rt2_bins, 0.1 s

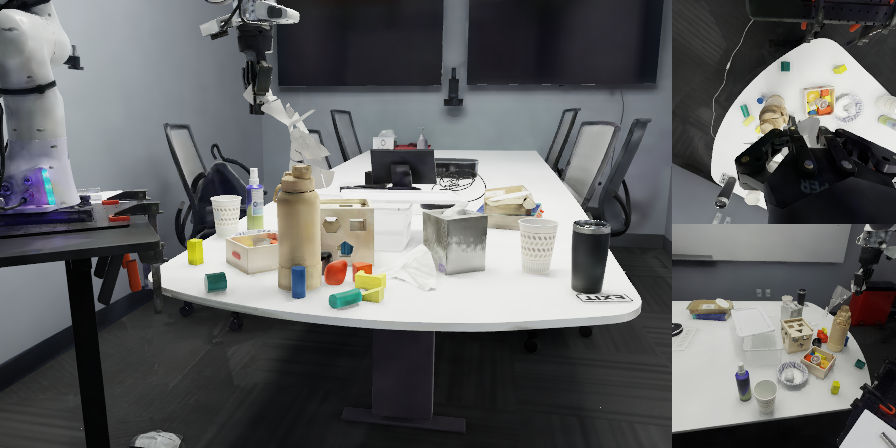R 418 -180 376, -2 0 -100, 0 100 0, 24. Camera 21 -1433 403, 41 89 -20, 91 -42 -1

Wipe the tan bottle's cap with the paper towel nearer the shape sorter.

0 128 128 128 128 128 128 255
